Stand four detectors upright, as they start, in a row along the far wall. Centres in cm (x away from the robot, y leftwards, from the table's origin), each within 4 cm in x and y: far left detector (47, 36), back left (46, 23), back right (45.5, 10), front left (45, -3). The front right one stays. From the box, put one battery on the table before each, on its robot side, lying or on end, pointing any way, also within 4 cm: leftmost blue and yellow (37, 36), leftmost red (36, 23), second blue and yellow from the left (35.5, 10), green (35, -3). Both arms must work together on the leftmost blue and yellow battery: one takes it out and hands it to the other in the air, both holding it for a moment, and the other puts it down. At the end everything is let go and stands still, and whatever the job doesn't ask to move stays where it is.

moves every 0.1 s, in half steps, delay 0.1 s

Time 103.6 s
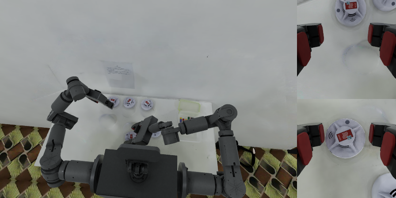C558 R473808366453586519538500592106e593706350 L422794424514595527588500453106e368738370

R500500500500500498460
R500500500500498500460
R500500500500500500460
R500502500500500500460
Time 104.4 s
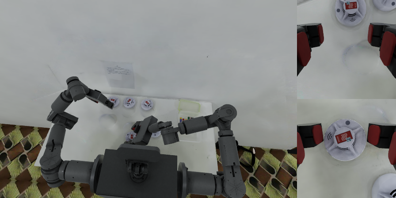C558 R473809366453586519538500593075e592706350 L422794424514595527588500453106e368738370

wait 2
R500488498
R500476500
R500470500
R500470500
R500470500
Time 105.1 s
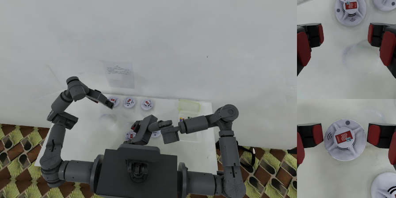C558 R473804365453586519537500593075e592704350 L422794424514595527588500453106e368738370

R500484502
hold
hold
hold
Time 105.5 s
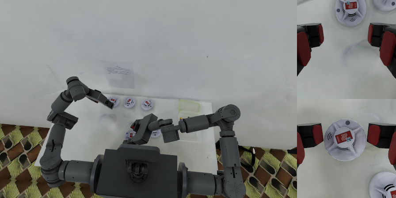C558 R472801365453586519537500593075e593702349 L422794424514595527588500453106e368738370

R508496525500508498490e500500500
R537488597500534498490e502500500
R583478677502566498490e508500499
R634466728502590498490e510500501
R683460738500604498490e510502501
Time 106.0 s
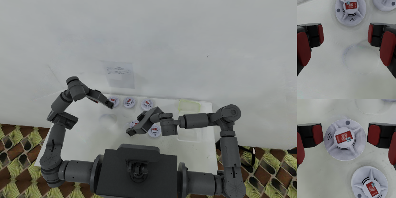C558 R484798391463587533566500575075e593702349 L422794424514595527588500453106e368738370

R715458713500608500490e510502501
R720462662502600502490e512500501
R689470607502580502490e512500499
R622482557502550502490e506500499
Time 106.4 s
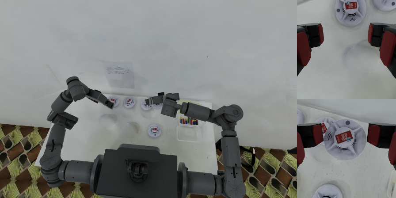C558 R527790431494587550599500511075e595702349 L422794424514595527588500453106e368738370

R548494520500520500490e502500500
R508500501
hold
hold
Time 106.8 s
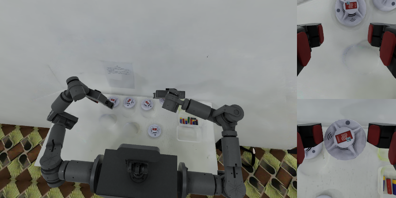C558 R538788436502586550600500496075e596702349 L422794424514595527588500453106e368738370

hold
R498512500
R500524502
R500528500
R500528500
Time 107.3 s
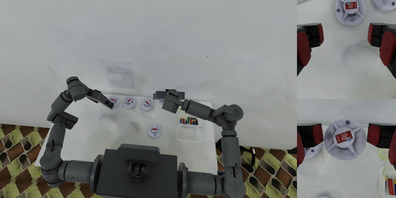C558 R537791436502587550600500496075e596704350 L422794424514595527588500453106e368738370

R498520500
R500518500
R500520500
R500522500
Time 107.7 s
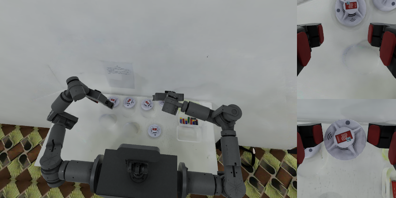C558 R537796436502587550600500496075e596706350 L422794424514595527588500453106e368738370

R500520500
R500516500
R500514502
R500514502
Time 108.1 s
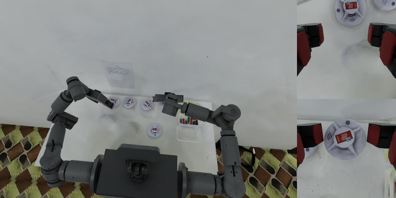C558 R537799436502587550600500496075e596708351 L422794424514595527588500453106e368738370

R500514500
R500510500
R498508500
R500508500
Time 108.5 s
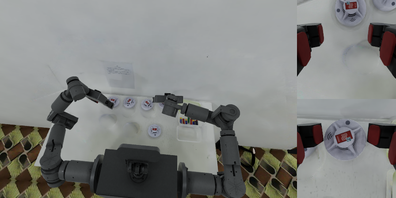C558 R537802436502587550600500496075e597710351 L422794424514595527588500453106e368738370

R500508500
R500508500
R500508500502500502490
R500506500
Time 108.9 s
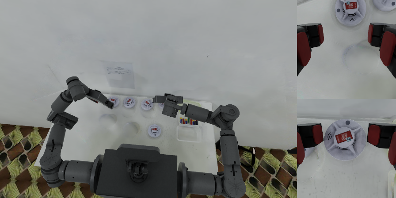C558 R537803436502586550600501496075e597710351 L422794424514595527588500453106e368738370

R500506500
R500506500
R500504502
R500504500
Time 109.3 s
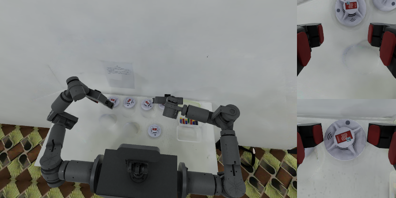C558 R537805436501586551600501496075e598711351 L422794424514595527588500453106e368738370

R500504500
R500504500
R500506500
R500506500
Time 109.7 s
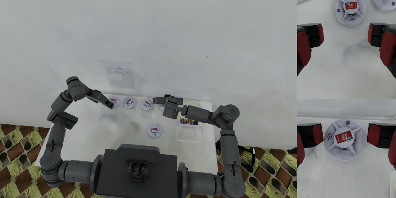C558 R537806436501586551600501496075e598712351 L422794424514595527588500453106e368738370

R500504500
R500504502
R500504502
hold
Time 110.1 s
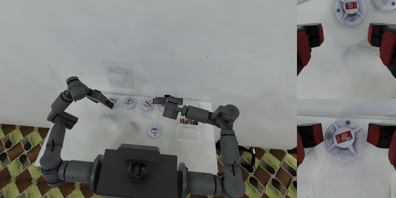C558 R537807436501586551600501496075e598712351 L422794424514595527588500453106e368738370

hold
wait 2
R498500500500500500540
R500500500500500500540
R500500500500500500540
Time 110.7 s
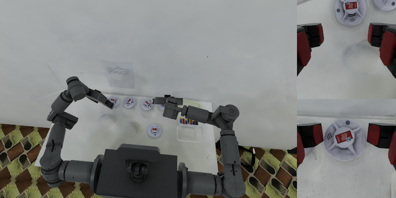C558 R537807436501586551600501496090e598712351 L422794424514595527588500453106e368738370

hold
R500500500500500500505
R500500500500500500509
hold
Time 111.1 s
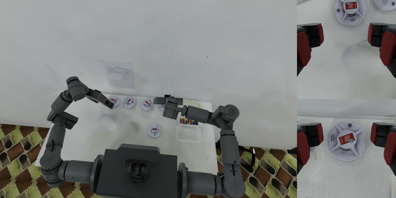C558 R537807436501586551600501496106e598712351 L422794424514595527588500453106e368738370

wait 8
R499490494
R499478488
R499474488
R501480492
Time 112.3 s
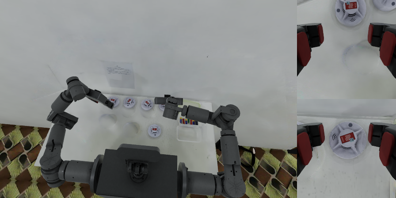C558 R537804435501586551600501496106e598711351 L422794424514595527588500453106e368738370

R502478496
R500474498
R500470498
R500472498
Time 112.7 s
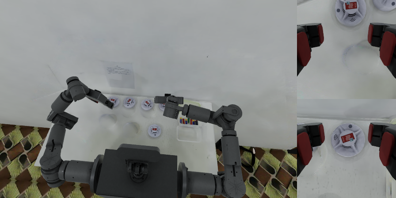C558 R537799434501586551600501496106e598708351 L422794424514595527588500453106e368738370

R500472498
R500476498
R500488500
hold
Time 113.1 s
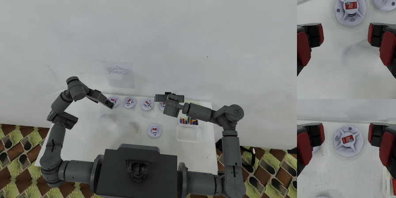C558 R537794433501586551600501496106e598705350 L422794424514595527588500453106e368738370

hold
hold
R500488500
R500476500
R500470500
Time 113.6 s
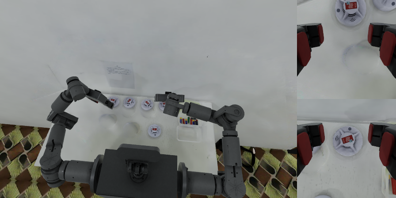C558 R537793433501586551600501496106e598704350 L422794424514595527588500453106e368738370

R500480500
R500480500
R500476500
R500472500
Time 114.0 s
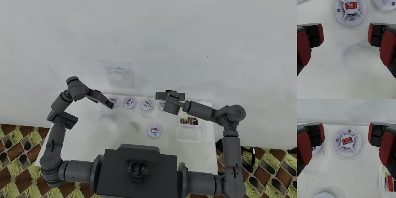C558 R537788433501586551600501496106e597702349 L422794424514595527588500453106e368738370

R502470500
R500470500
R500480500
R500494500
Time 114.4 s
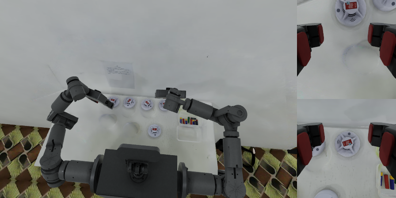C558 R537782434501586551600501496106e597699348 L422794424514595527588500453106e368738370

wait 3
Re500500500
R504500498498504502500e500500500
R508502497498510504500e500500500
R510504497499514506500e502500500
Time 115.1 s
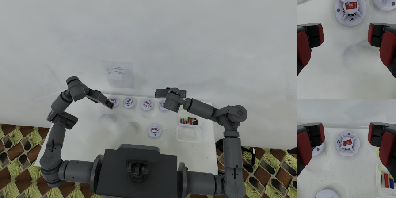C558 R538781433501586551600502494106e596699348 L422794424514595527588500453106e368738370

R514506497497518508500e504500500
R518506496497524510500e504500500
R522506494495528513500e506500499
R523508492495532515500e508500499
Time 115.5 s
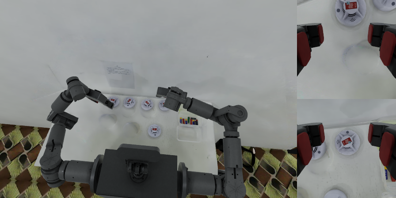C558 R540783432503587548598508479106e597699348 L422794424514595527588500453106e368738370

R525510492496536516500e510500499
R525510492496538516500e510500499
R529508491496542518500e508500499
R531510489494546519500e510500499
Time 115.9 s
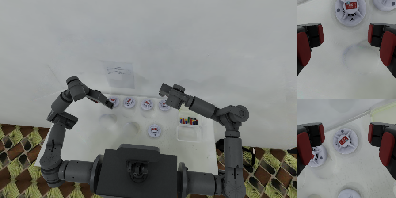C558 R545784431504589544587519454106e598699348 L422794424514595527588500453106e368738370

R533510487494548519500e508500499
R533512485494550519500e510500499
R531512483494552521500e512500499
R533512483494556521500e512500499
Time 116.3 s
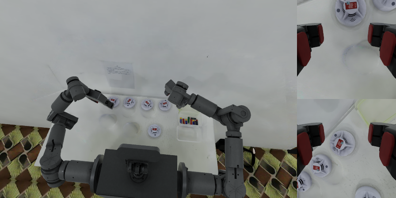C558 R552787428506592538562527426106e600699348 L422794424514595527588500453106e368738370

R535510483494558519500e512500499
R532510481494558519500e512502499
R532510479496558518500e514502499
R532510479496560518500e516500498
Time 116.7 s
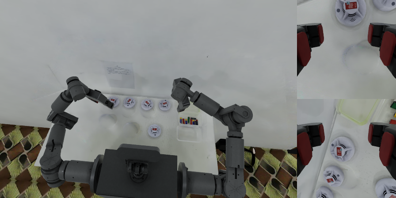C558 R559789424507595531521529407106e602699348 L422794424514595527588500453106e368738370

R530510479494562519500e512500499
R528510477494562517500e510500499
R528510475493560515500e510500499
R526508475493560515500e512500499
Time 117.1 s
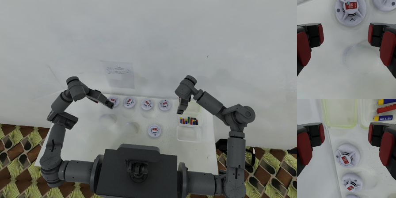C558 R565791420507597524475525406106e605699347 L422794424514595527588500453106e368738370

R526508475495560515500e514500499
R524508476495560513500e514502499
R522506476493558513500e510502499
R522506476493556511500e510500499
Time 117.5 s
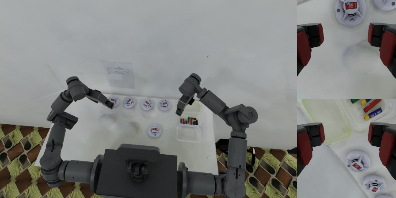C558 R570793415506598517435517426106e608699347 L422794424514595527588500453106e368738370

R520504476493556511500e510500497
R518504478495554509500e510500497
R516504478495552507500e510500497
R514504479495548507500e510500497
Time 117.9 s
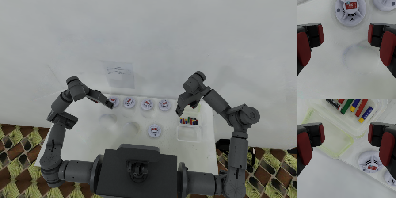C558 R574794410504599510410508457106e610699347 L422794424514595527588500453106e368738370

R514502481495546507500e512502497
R512502483495542507500e510502499
R510500483494538505500e508500497
R508500483494536505500e506500497
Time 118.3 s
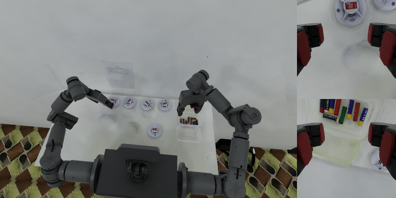C558 R576794406502600505401503488106e611699346 L422793424514595527588500453106e368738370

R507502485496532504500e508500497
R507502489496526502500e508500499
R505500491496522502500e502500500
R505500491498518502500e504500500
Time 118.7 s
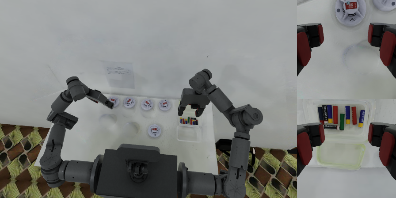C558 R578794404500600501400500510106e613699346 L422793424514595527588500453106e368738370

R503500494498512500500e504500500
R504500498498508500500e498500500
Re500500500
hold
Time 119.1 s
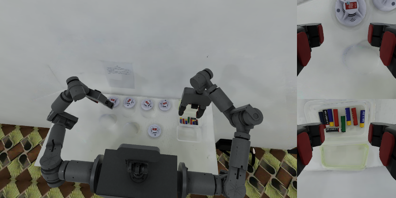C558 R579794403499600500402499518106e613699346 L422793424514595527588500453106e368738370

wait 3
R488502499503498508500
R476502498503498514500
R472502497502498518500
R474502496502498518500
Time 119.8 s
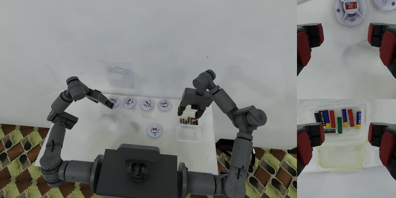C558 R576794402493600501402493517106e618700345 L422793424514595527588500453106e368738370

R476506498504498516500
R474510498504498516500
R474510498504498518500
R474510498504496518500
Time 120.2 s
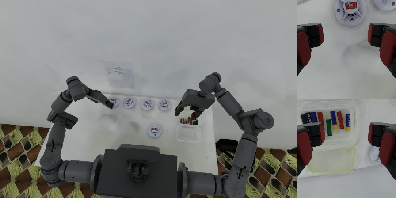C558 R570796401481598503403481515106e625703342 L422793424514595527588500453106e368738370

R484506500501498510500
R494514499
R498524498
R498528500500500502500
